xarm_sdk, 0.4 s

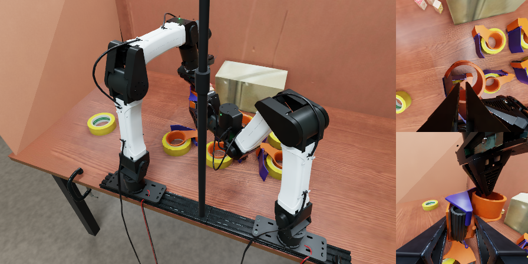R 280 136 196, 56 83 -2, 83 -56 2, 41. L 362 163 237, 29 -8 -95, -24 -97 0, 9. Camera -396 -123 733, 70 26 -67, 35 -94 0
right.set_servo_cartesian([279.7, 136.5, 195.6, 139.8, -88.1, 96.2])
right.set_gripper_position(351)
left.set_servo_cartesian([361.8, 163.2, 237.3, 179.7, -17.4, -14.1])
left.set_gripper_position(76)

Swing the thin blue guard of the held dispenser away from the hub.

right.set_servo_cartesian([279.8, 136.5, 195.7, 142.7, -88.2, 93.2])
right.set_gripper_position(0)
left.set_servo_cartesian([351.5, 193.6, 239.5, 179.2, -18.1, -14.6])
left.set_gripper_position(72)
